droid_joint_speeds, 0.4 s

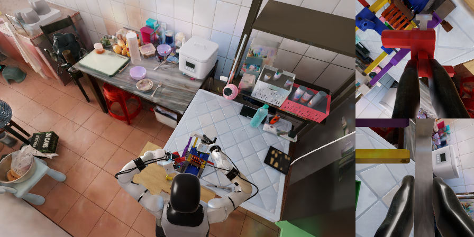R joints -63 -61 39 -15 12 30 18, 405 -93 236, 83 45 -32, 46 -24 85, 18. L joints -103 80 -74 -18 -1 -22 -62, 279 68 213, 33 -40 -85, -17 87 -47, 10. Camera -139 36 1199, 57 3 -82, 8 -100 2

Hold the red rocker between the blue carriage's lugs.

[0.00, 0.00, 0.00, 0.00, 0.00, 0.00, 0.00, 1.00, -0.08, -0.11, 0.06, -0.25, 0.50, -0.08, 0.06, 1.00]
